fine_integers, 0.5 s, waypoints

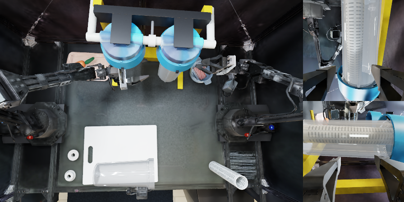R 239 -240 213, 1 100 2, -6 -2 100, 60. L 216 -11 217, 11 -99 0, 99 11 -2, 61. Camera -7 0 856, 14 -5 -99, -1 -100 5
23898,-24014,21252,-564,21574,22071,6031,21640,-1069,21690,11155,12701,-11470,6120

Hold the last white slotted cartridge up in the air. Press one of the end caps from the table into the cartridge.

12061,-20085,21183,-9370,20757,21566,6120,12447,9269,22442,6647,17927,-13041,6120
